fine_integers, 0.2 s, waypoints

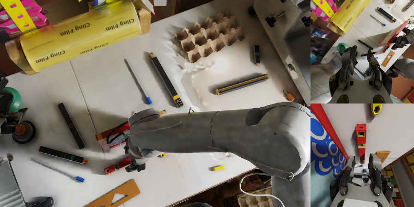R 366 10 42, 0 26 -97, -100 -1 0, 39. L 531 210 317, 42 -49 -76, -77 -64 0, 28. Camera 200 2 1063, 28 -12 -95, -39 -92 0
36554,1032,4200,-20951,20716,2744,3890,53139,20973,31657,24527,-11461,9015,2780

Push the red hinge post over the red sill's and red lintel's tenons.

36519,1320,2923,-20971,20726,2753,3954,53144,20977,31654,24537,-11455,9000,2779
